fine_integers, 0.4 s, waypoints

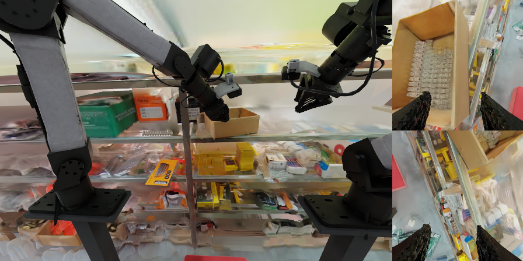R 210 -262 499, 51 25 -83, 85 -32 42, 49. L 279 -48 451, 50 -54 -68, -87 -29 -40, 54. Camera -245 1 598, 93 9 -37, 8 -100 -4
21010,-26239,49855,23030,17597,8791,4892,27927,-4787,45079,21269,-18040,12125,5377

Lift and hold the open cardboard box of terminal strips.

20631,-26704,50194,23016,17877,8617,5042,29532,-6484,42990,21052,-18147,12132,5296
